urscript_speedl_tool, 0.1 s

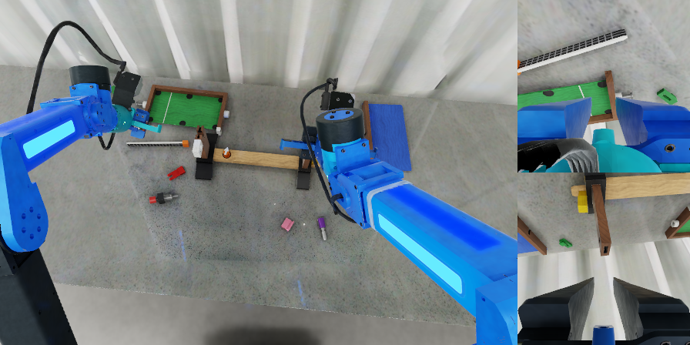R 119 578 317, -5 69 72, -99 -15 7, 22. L -289 673 410, 5 87 50, -96 -10 27, 26. Camera 750, 0 92 38, 100 0 0

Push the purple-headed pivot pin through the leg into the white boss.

speedl(in_tool([0.003, -0.212, -0.122, 0.10, -0.10, 0.36]), a=5) # right
rq_move(190) # right
speedl(in_tool([-0.018, 0.026, 0.088, 0.00, 0.00, -0.41]), a=5) # left
rq_move(175) # left
